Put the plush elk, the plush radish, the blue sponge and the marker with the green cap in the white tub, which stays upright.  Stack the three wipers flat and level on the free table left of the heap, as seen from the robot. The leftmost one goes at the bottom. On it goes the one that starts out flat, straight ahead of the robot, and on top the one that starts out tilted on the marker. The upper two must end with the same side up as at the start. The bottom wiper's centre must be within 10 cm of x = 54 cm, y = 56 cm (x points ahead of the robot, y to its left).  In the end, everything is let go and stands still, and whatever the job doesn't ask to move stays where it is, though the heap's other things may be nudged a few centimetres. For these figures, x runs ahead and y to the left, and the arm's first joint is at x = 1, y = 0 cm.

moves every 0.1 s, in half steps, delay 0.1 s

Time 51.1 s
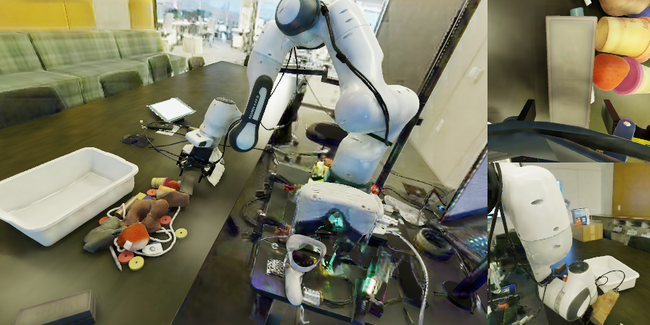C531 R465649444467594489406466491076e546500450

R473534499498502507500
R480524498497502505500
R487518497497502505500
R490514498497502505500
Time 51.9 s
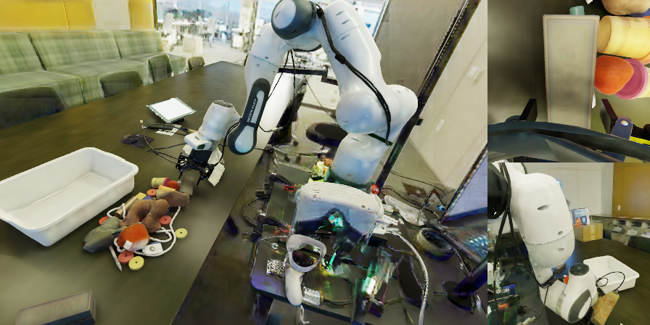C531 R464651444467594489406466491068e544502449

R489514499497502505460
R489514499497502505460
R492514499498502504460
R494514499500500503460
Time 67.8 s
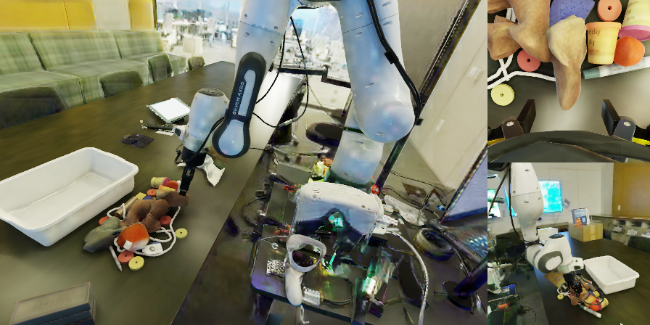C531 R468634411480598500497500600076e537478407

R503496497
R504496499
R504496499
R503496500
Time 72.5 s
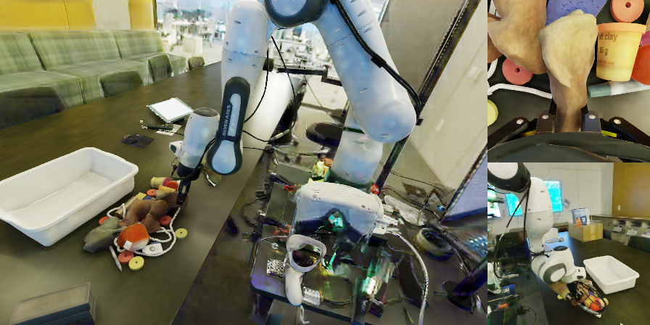C531 R464648411479598499493500600026e527490408

hold
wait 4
R504450499
R507400496
R510354497
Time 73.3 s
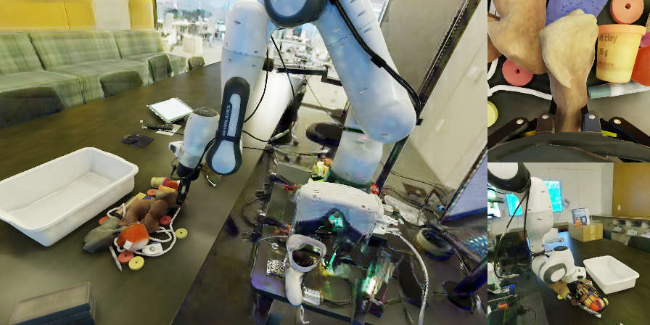C531 R463648411479598499493499600026e528489408

R518318493
R526348494
R515370496500502497490
R499396493499504496490
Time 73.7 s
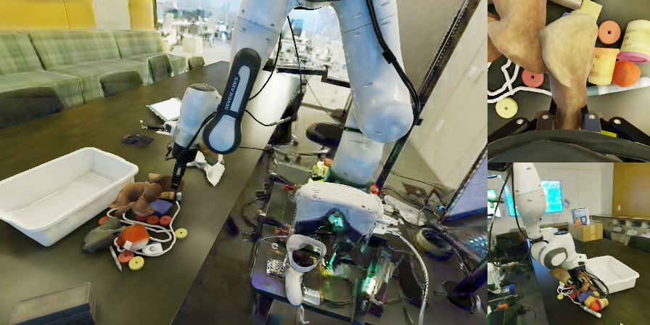C531 R460629411478597499494499600026e538477407

R469428487499506496490
R442452486499508496490
R422468487497508497490
R409484484497508497490
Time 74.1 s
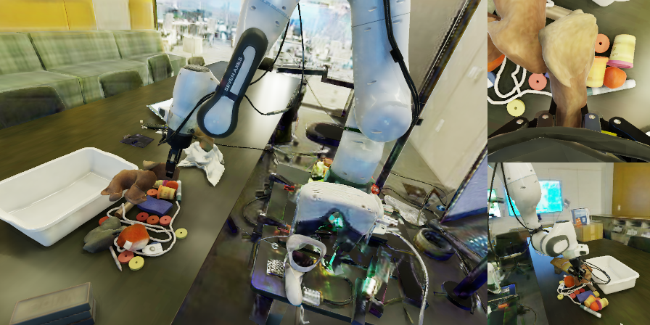C531 R455619411478598501496498600026e544473406

R402494485497508497490
R399502484497510497490
R396506487497510497490
R396506490497510497490
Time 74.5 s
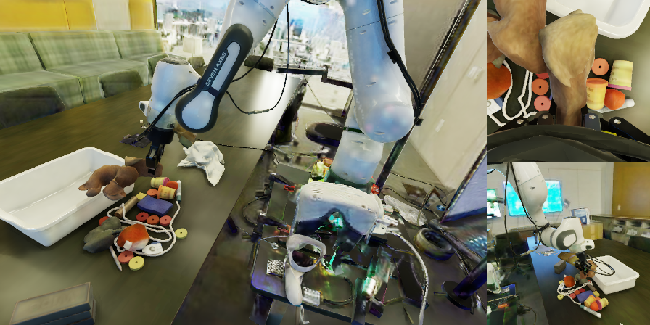C531 R441617409478598502500498600026e539476405

R396506490497510497490
R393504489497510497490
R393504489496508498490
R392504488496508498490
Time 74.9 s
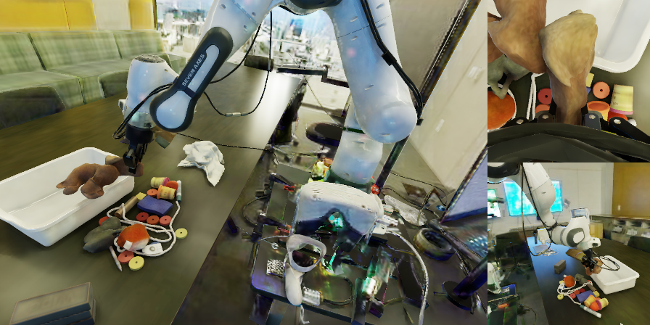C531 R427617408479598503504498600026e532483404

R392504488496510498490
R391504486496510498490
R389504485496510498490
R389506485496510498490
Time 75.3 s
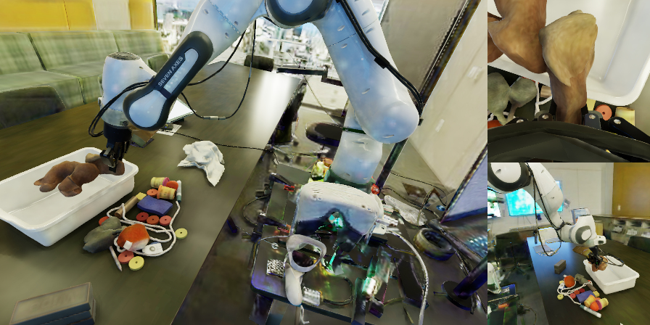C531 R412617407479598504508498600026e525491403

R389510485496510498490
R389514485496510498490
R400538486495508497490
R415562487493506498490
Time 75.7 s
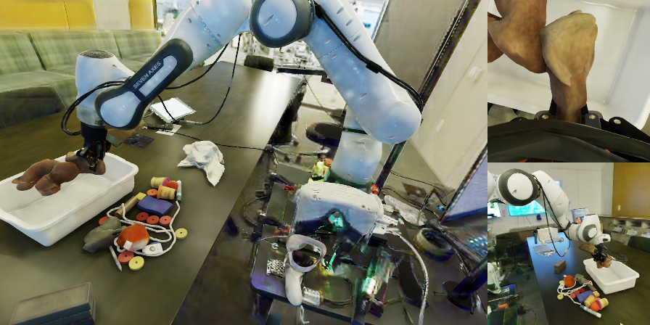C531 R399618406479598505512497599026e518502401

R429578489494506499490
R450592492494504499490
R467594494494504499490
R478586492494502499490
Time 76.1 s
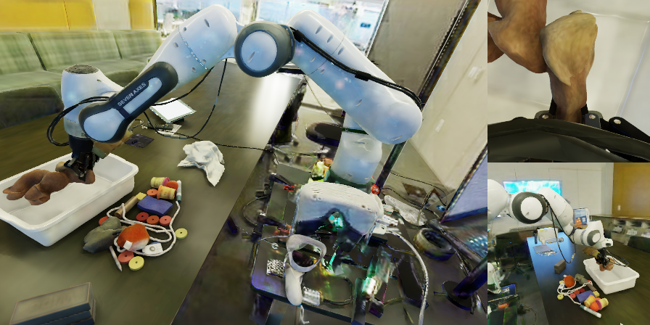C531 R391629405480598506514497599026e512517400

R482564494494502499490
R483548496494502502490
R483536496494502502490
R486530496494502502490
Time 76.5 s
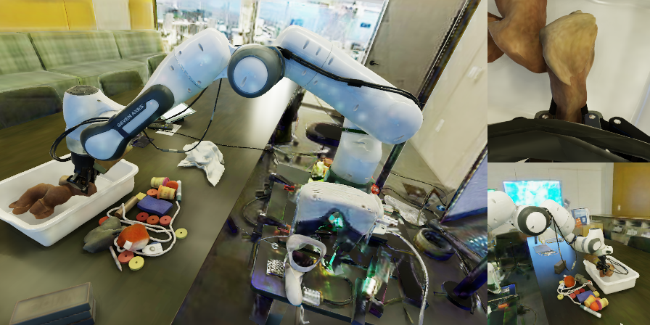C531 R390641405481598506514497599026e510528399

R486526496494502502490
R488522495494502502490
R488518495494502502490
R489512496494502502490
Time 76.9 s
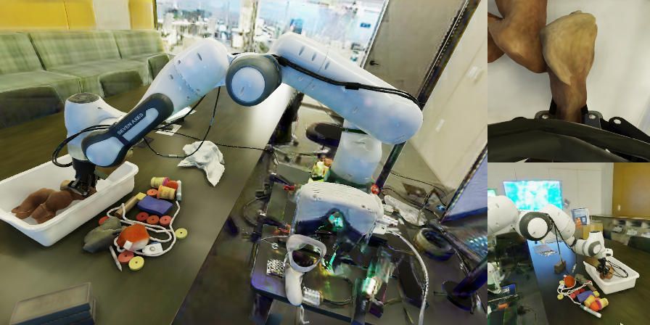C531 R390646404481598506514497599026e510532399

R489510496494502502490
R489512496494502502490
R492514496494502502490
R492512496494502502490
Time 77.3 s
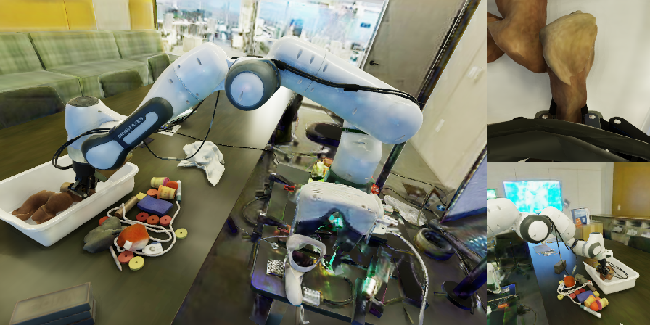C531 R389648404481598506514497599026e510534399

R495510497494502502490
R495508497494502502490
R495506497494502502490
R495506497
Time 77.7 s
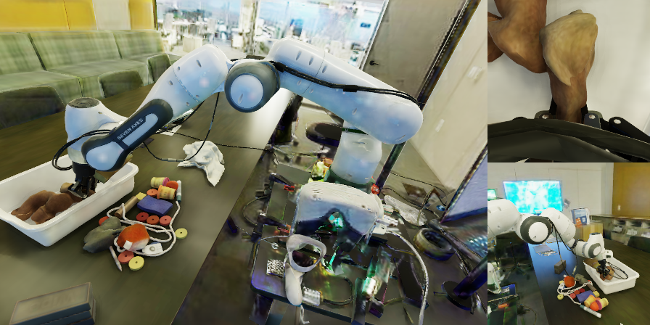C531 R389648404481598506514497599026e510535399

R495504497
R496504498
R496502498
hold
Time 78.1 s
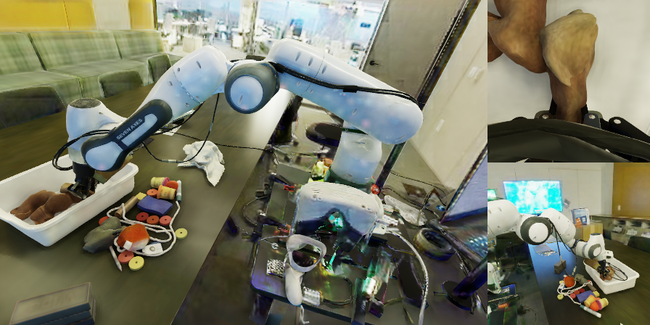C531 R389649404480598504516499599026e510536399

hold
hold
hold
hold
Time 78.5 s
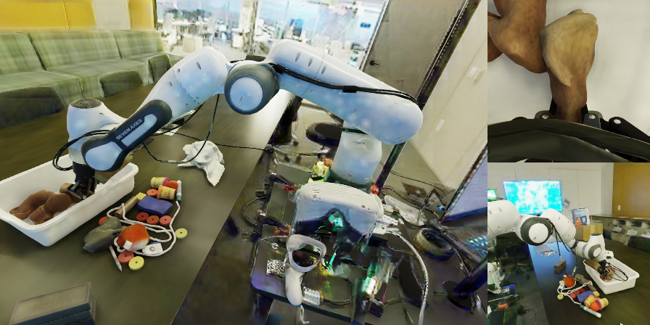C531 R389649404480598503516500599026e510536399

hold
R500498500500500500533
R500498500500500500533
R500498500500500500533
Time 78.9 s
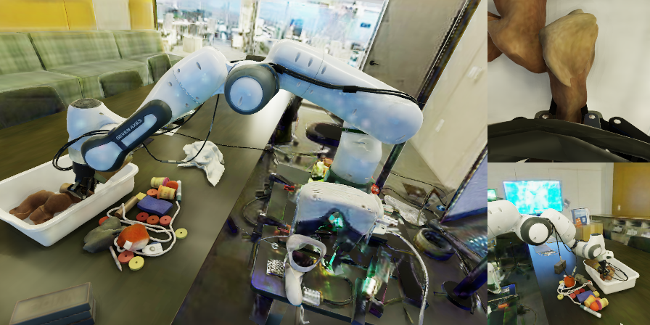C531 R389649404480598503515500599030e510536399

R500498500500500500524
R500498500500500500515
R501498502500500500506
hold
